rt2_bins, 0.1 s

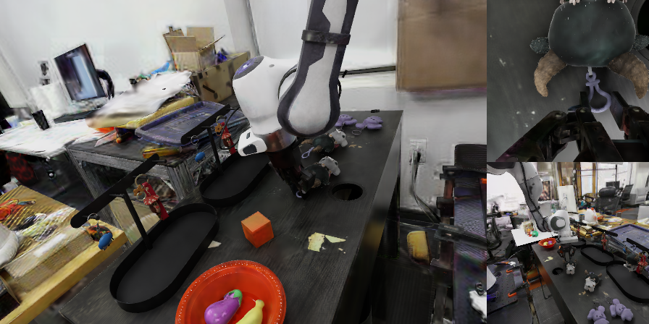R 509 -4 16, -9 -21 -97, -92 40 0, 28. Camera 243 539 449, 54 -70 -46, -84 -50 -22

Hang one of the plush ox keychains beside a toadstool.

0 128 128 129 128 128 128 255
